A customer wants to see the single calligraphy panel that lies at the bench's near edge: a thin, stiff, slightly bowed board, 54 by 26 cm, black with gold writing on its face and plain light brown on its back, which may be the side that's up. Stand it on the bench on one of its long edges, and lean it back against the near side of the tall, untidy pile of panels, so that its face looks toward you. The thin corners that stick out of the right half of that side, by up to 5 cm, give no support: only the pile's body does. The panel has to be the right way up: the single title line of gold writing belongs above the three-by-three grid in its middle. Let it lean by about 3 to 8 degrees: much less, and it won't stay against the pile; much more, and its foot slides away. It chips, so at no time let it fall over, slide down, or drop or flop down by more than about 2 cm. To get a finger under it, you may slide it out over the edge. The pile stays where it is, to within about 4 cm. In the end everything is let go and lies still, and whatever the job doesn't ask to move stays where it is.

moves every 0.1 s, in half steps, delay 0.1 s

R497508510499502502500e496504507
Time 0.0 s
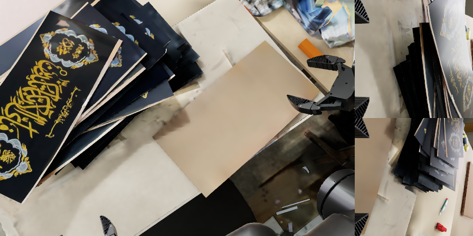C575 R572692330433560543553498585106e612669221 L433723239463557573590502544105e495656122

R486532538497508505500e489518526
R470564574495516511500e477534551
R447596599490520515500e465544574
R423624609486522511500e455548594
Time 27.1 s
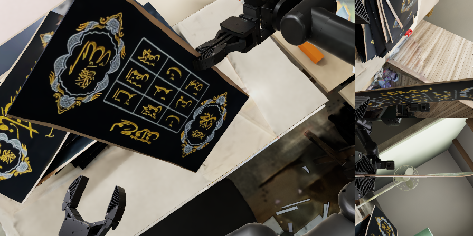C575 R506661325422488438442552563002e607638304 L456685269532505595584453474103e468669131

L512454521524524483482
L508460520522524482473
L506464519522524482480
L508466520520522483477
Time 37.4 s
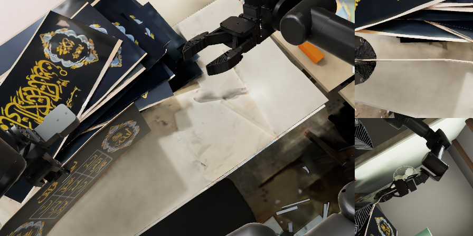C575 R506661325423488438442552563080e607638304 L428695269507600494573491433002e415578213

L496500503
hold
hold
hold
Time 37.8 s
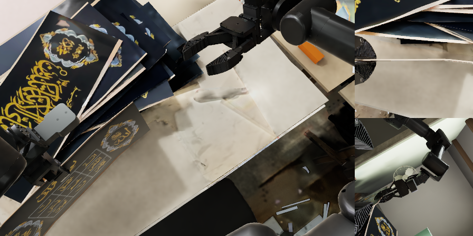C575 R506661325423488438442552563080e607638304 L427695269507600495573491433002e416578213

hold
L496502504
L491504509
L486508520
L483512525499500502499
L486510520
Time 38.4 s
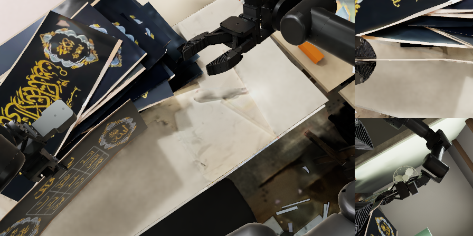C575 R506661325423488438442552563080e607638304 L425696272506600495574492433002e416579215

L488512514
L491512513
L492512512
L495508506
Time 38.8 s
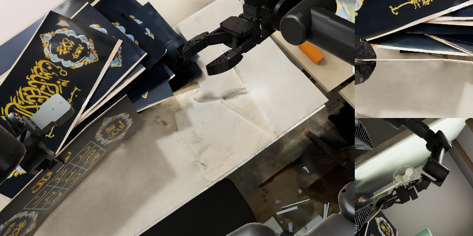C575 R506661325423488438442552563080e607638304 L423698275505600494574492433002e417581218

L496510504
L498514504
L499514502
L500510500
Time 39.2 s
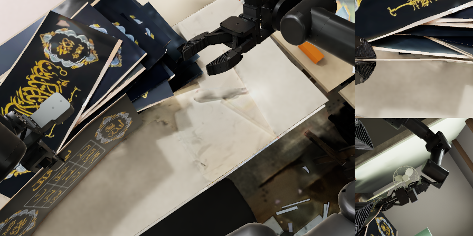C575 R506661325423488438442552563080e607638304 L422699276505600494574492433002e417582219

L499510497
L499510497
L499510497
L500510496
L502510496
L502510496
L500510496
L500510496
L500510496
L500510496
L500510496
L500510496
L500508496
L500508496
L500510496500500500539
L500510496500500500539
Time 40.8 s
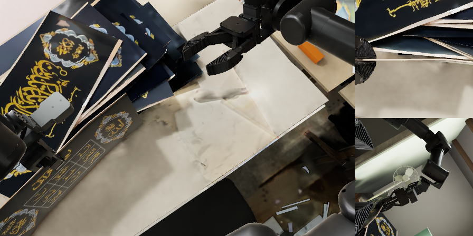C575 R506661325423488438442552563080e607638304 L422700277505600495574493433005e416583219

L503506495498500499531
L502500501500500500513
hold
hold
